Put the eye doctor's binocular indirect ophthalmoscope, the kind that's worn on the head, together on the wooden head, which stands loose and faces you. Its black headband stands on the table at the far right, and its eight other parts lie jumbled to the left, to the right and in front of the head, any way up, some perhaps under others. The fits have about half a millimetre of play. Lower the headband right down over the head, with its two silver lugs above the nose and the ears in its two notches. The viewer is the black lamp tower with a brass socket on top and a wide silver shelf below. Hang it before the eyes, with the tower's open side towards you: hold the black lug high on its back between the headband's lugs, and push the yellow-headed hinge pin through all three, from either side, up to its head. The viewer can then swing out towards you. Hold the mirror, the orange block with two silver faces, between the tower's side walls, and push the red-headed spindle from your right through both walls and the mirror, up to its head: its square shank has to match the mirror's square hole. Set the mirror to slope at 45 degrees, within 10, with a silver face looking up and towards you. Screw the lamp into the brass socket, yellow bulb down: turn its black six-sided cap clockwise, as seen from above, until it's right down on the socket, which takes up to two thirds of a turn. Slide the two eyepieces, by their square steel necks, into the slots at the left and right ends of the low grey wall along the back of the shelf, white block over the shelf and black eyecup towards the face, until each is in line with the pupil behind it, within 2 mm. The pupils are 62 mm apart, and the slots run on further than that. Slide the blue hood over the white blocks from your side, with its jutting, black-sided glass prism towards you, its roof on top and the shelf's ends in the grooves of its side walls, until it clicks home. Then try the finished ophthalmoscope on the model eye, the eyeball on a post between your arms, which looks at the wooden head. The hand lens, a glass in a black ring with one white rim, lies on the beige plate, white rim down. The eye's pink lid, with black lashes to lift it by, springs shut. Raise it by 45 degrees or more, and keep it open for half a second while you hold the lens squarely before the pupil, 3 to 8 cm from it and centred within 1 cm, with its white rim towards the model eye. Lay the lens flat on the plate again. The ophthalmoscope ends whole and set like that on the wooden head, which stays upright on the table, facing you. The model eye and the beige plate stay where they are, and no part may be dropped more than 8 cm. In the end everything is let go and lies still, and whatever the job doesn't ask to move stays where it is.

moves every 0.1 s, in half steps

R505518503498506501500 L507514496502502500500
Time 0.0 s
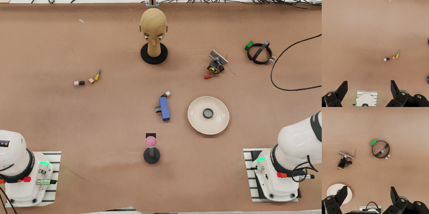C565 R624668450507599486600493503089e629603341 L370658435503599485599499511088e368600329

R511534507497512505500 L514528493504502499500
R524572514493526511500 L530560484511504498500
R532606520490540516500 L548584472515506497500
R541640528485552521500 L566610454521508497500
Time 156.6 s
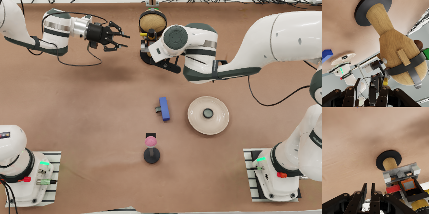C565 R518709419500587550407482531014e606602327 L468715435596526487526449582032e365622362

R596428432446550539500 L492524472581536533474
R593434433450558531500 L516532475575542530490
R591436437453562526500 L532538479572544527500
R587440444459568519500 L538536486561542522500
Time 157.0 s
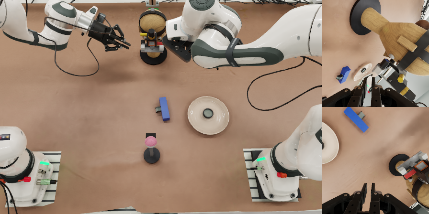C565 R530700410496597524424482562014e620598322 L470718431586547480550430551013e369618358

R585444452461574516500 L540532495552538516500
R578448463469582509500 L536526502539528511500
R570452471474586506500 L533522508530520505500
R560456481481590502500 L526520510520512503500
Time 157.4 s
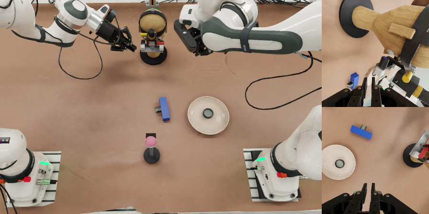C565 R541694404498600506454493589014e627597319 L476720429579557477561427530013e374618357

R551462485485592501500 L520518511513508499500
R541470493490594500500 L511518513509504498500
R532476495494594499500 L507518514507502497500
R524484503498594501500 L503518513505502497500
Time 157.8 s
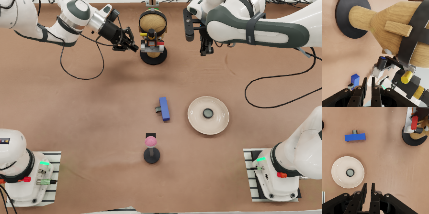C565 R546692403499600500499500600014e628597319 L478720429578558477562427527013e375618358

R514490509501594502500 L503518513505502497500
R504500517501594506500 L504516511505502497500
R497508522502594511500 L504516511505502497500
R484522533500592516500 L504514509
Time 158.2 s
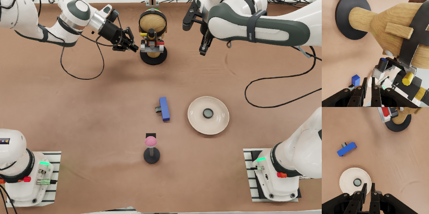C565 R546692404496600499543503590014e628597319 L478722430578558478562426526013e375619358

R476534542499592520500 L504510507
R466546548494590527500 L503504505
R459554552489588530500
R451558559482584535500
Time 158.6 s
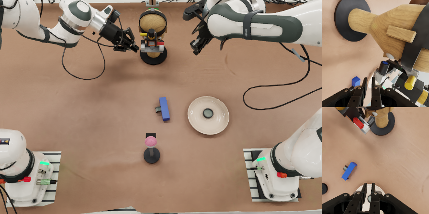C565 R540698409480598498576517563014e625597321 L478723431579557478561425525013e375620360

R449560562475580537500 L499496498
R443562567468574540500 L499498498
R442564571464570541500 L499498498
R442564575458562541500 L499498498
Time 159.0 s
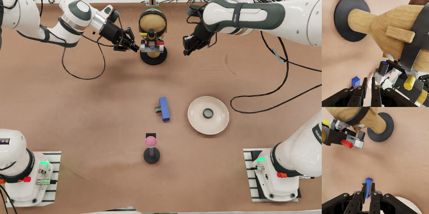C565 R531708414456589491585545527014e618600329 L478723431579557478561425525013e375620360

R436562580455556545500 L499498498
R436560582453546544500 L499498498
R439558578449538544500 L499498498
R445550569454530539500 L499498498
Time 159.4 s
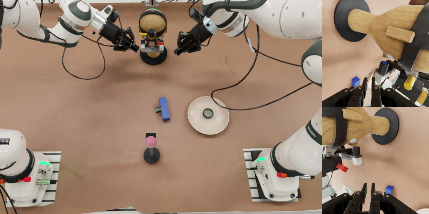C565 R522716421435575485576565496014e609605339 L478723431579557478561425525013e375620360

R453540563462524532500e450562585 L499498498
R458528550472518524500e461550563 L499498498
R461516536480512516500 L499498498
R469506526490508508500 L499498498
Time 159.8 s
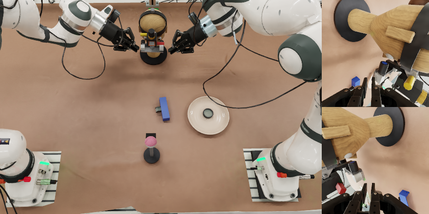C565 R515723428422560480563574476014e603613350 L478723431579557478561425525013e375620360

R477500517495504503500 L499498498
R487496513 L499498496
R494496509 L499500496
R500498508 L499500496
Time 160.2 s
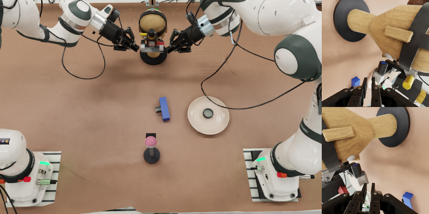C565 R512722429422559480562575476014e601614351 L478722431579557478561425525013e376620360

R502500509496504499500 L499502496
R504500509496504499500 L497502495
R504500509496504499500 L499502498
R504500509496504499500
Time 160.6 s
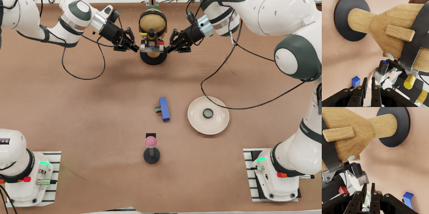C565 R512722429421559480562574475014e601615351 L478723431579557478562425525013e376620359

R504500507
R503502507
R501502504
hold
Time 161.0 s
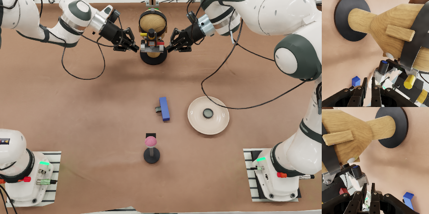C565 R512722430421559481562574473014e601615352 L478723431579558478562425525013e376620359

hold
hold
hold
hold
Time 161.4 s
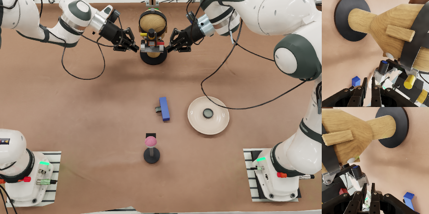C565 R512722430421559481562574473014e601615352 L478723431579558478562425525013e376620359

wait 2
R496500499 L506498501
R490500500500502500500 L512498503500502502500
R485500501 L516498502
R483500502 L520498503
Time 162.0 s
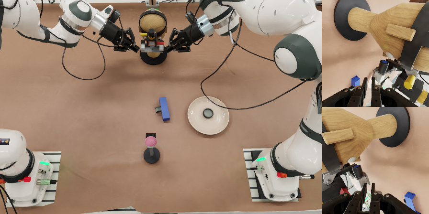C565 R511722430421558480562574473014e601615352 L479723430579558477562426526013e376620359

R483502504 L519498505
R482504506 L521498509
R482504506 L521498509
R482506506 L520498511
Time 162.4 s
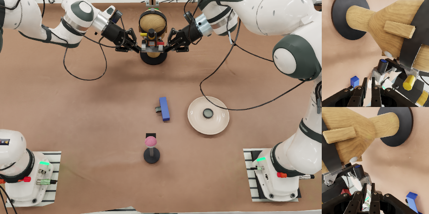C565 R509722429421558480561574473014e601615352 L481723429578558477562426526013e377620359

R482504506 L522498511
R482504506 L522500511
R487504505 L518500512
R488504506 L514502511
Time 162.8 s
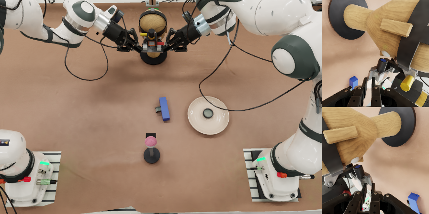C565 R508722430421558480561574473014e600616352 L482722429578558478562426525013e378620359

R493506504 L511502513
R493506504 L509504512
R493504504 L509504512
R493504504 L509504512
R493504503 L508506510
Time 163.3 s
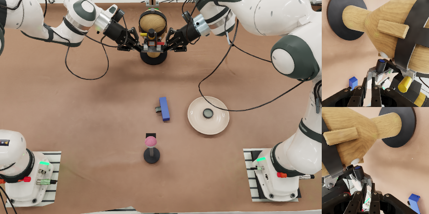C565 R507722430421558481561574472014e600616353 L483722430578559478563426525013e378620359

R496504499 L506506508
L505504503
R497500497 L506502499
R497500497 L506500499
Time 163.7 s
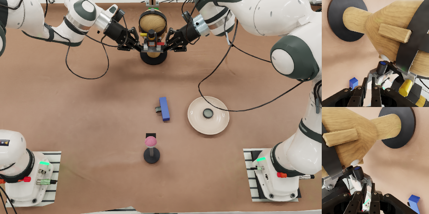C565 R507722431421559481561574473014e599616352 L483723431578559477563426525013e378621360

R497500497 L507498497
R497500497 L507498497
R497500497 L507498497
R497500497 L507498497
R497500497 L507498497
R497500497 L507498497
R497500497 L507498497
R513500497 L492498498
R532500495 L480498499
R555500494 L461498499
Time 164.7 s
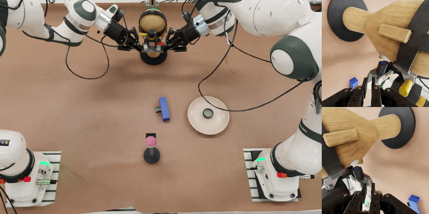C565 R507722431421559481561574473014e599616352 L483723431578559477563426525013e378621361

R576500489498500500500 L443498499
R567500458493506486500 L437496498
R549498423490510473500 L435494495
R522500378486520454500 L443494489
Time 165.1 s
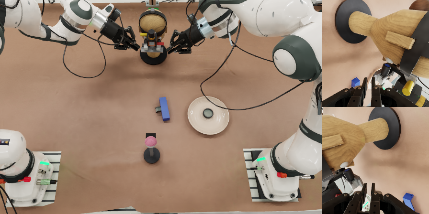C565 R513726429424563484564568465014e600614349 L478723433578558477562427527013e376621361

R503504345483526439500 L450494484
R493506328483532430500 L459494480
R495510337485532431500 L466494478
R509506381491524449500 L469494476
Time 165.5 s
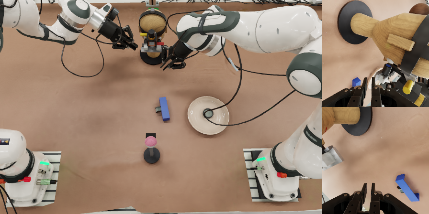C565 R506728406447584488575540448014e600607336 L476723434578558477562426527013e375621361

R518514406495526452535 L469494476
R530514443498520463535 L470494479
R528520443497524458533 L476494480
R527514453498520465519 L487494485
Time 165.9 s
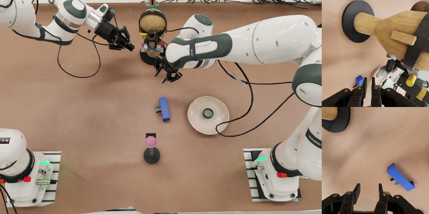C565 R504731395463592491573523436046e598606331 L472723432578558477563426525013e374619359

R519520445500526457506 L498496489
R518518457502520466500 L507498496
R511530445503528453500 L510500502
R505544442505536444500 L508502508
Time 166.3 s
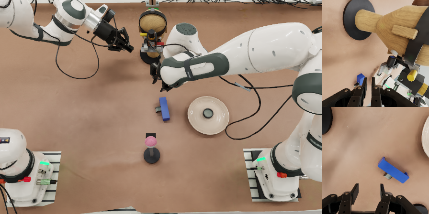C565 R502734385479598494566510425049e595607327 L472722430577559476563426524013e374618358

R498556440510544430500 L506502510
R485564451517548428500 L504502509
R477570466522550425500e367588479 L504504509
R478572489527548428500e360610484 L504504509
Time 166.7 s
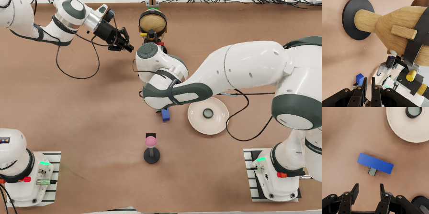C565 R498742370511599498545494411049e582614322 L472722430578558477563426525013e374618358

R480572508530544431500 L502504509
R486562525530536441500 L503504507
R490552535531530448500 L503502507
R499534541526522459500 L503500507
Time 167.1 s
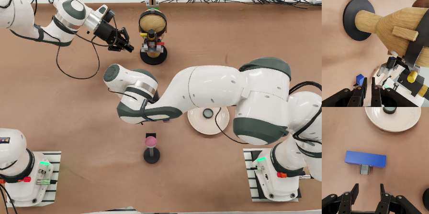C565 R494752365537593503524494403049e565630319 L472723430578558477563426525013e374618358

R504516544522516466500 L503498507
R510502545518510473500 L503498505
R516492545515506479500
R521484544512502484500
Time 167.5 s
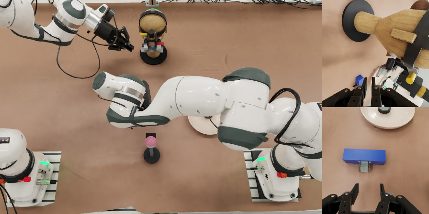C565 R491756365545589505518497402049e559640318 L472722431578558477562426525013e374619359

R525482543511500486500e494512499
R527482541509500488500e498506500
R530482540509500490500
R529486533507500489500
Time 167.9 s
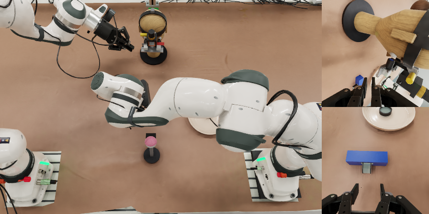C565 R491755366547588507517498402049e558641318 L472722431578558477562426525013e374619359

R524488530506500491500
R515492522503498495500
R507496514
R503500507
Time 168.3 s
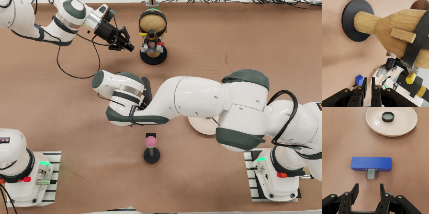C565 R494754370550586509517500401049e558641318 L473722431578558477562426525013e374619359

hold
hold
hold
hold
hold
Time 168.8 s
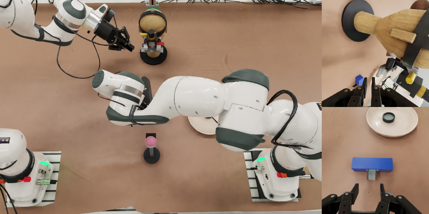C565 R494754371550586509517501401049e558641318 L473722431578558477562426525013e374619359

hold
R497502497
R497502495
R499502498
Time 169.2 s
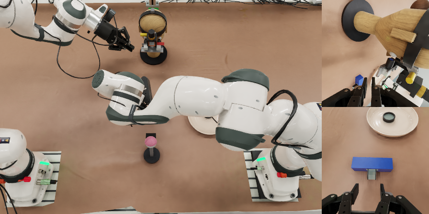C565 R494754370550586509518500402049e558641318 L473722431578558477562426525013e374619359

hold
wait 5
R510506500
R524514502502502500500
R536522504
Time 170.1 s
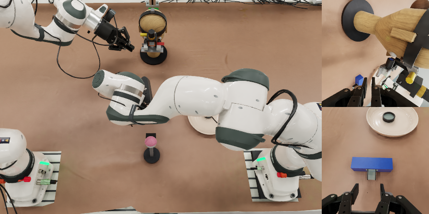C565 R495755370550586509518500402049e558641319 L473722431578558477562426525013e374619359

R546530505
R547530503
R545524502e509480479
R539518501e507482477
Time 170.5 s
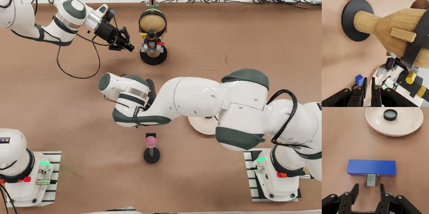C565 R499761372550586509518500402049e558641318 L473722431578558477562426525013e374619359

R533514499
R526510494
R521510488
R517504490
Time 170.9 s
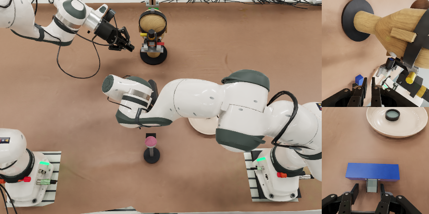C565 R502763373551585510518501402049e558641318 L473722431578558477562426525013e374619359

R513500489
R511496490
R511496490
R509494488
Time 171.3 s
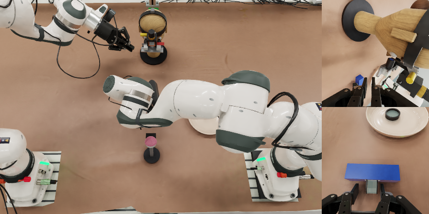C565 R503763373550586510518501402049e558641317 L473722431578558477562426525013e374619359

R509494490
R506494491
R503496495
hold
